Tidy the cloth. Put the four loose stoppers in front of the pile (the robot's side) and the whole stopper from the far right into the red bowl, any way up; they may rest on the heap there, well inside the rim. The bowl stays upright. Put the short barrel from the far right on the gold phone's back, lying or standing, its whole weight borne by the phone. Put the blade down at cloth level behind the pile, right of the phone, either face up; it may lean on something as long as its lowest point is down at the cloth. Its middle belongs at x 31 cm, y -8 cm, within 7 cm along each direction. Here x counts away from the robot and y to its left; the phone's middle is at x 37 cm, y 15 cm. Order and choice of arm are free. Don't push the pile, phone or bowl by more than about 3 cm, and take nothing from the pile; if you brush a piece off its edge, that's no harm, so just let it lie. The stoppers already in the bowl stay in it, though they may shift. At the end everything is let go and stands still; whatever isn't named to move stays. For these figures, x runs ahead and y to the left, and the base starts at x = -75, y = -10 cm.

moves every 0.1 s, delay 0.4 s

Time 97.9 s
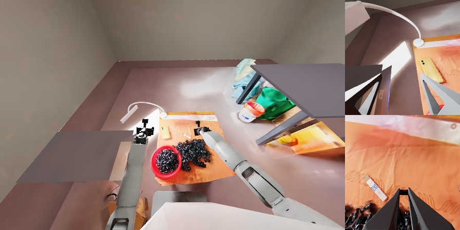C550 R560721377486586550598504521018e601639253 L445679364490558581599515501089e455653211 E500551

R466494506502496501490
R463495505502496501490
R462496503501495500490
R462497503501495501490
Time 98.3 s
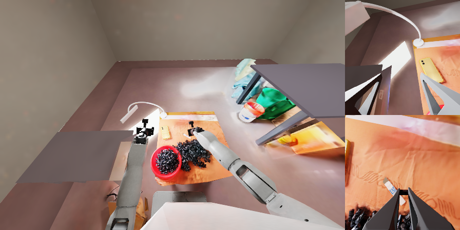C550 R545721377482585550596504528018e596640256 L445679364490558581599515501089e455653211 E500551

R462495505502496501490
R463495505502496501490
R461495504502495501490
R461496504501495501490
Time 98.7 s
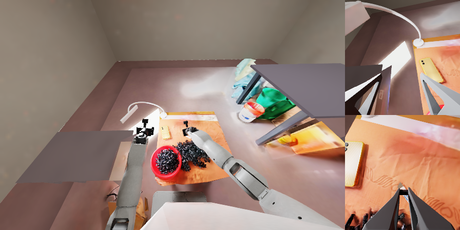C550 R531721377479584549594504533018e589640258 L445679364490558581599515501089e455653211 E500551

R462495504501496501490
R462494504502496501490
R461495504502495501490
R462497503501495501490
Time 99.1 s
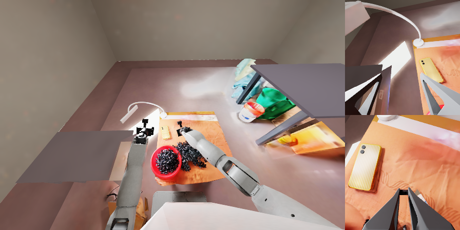C550 R517721377476584549592504539018e581639261 L445679364490558581599515501089e455653211 E500551

R462498504502496501490
R462498505502496501490
R475498503501497500490
R480501503501497500490
